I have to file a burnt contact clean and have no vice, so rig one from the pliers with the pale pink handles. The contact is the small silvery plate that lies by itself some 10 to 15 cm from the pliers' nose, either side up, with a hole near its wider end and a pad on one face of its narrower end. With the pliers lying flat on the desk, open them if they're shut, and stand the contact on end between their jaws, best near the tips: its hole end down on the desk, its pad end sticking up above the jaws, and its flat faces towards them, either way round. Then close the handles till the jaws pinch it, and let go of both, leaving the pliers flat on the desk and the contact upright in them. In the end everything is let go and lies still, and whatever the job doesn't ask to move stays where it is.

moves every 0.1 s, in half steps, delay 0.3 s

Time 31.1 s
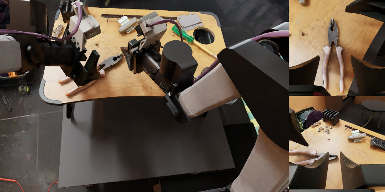C562 R496608348440508579580501561025 L474621336565561545560495420077

R500494500 L498460516513498500500
R500494500 L497460518514498501500
R500494500 L498460516512498501500
L498460516512498501500
L498460516513498500500
L498460516513498500500
L498460516512498501500
L498460516512498501500
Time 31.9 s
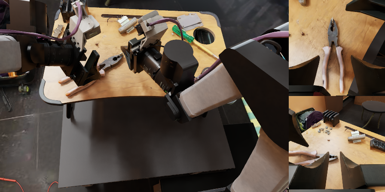C562 R496607348439507579579501561025 L474621336565561545560495420077

L498460516514498501500
L497460518514498501500
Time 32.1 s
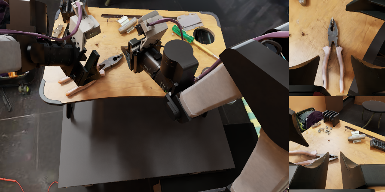C562 R496607348439507579579501561025 L474621336565561545560495420077

done
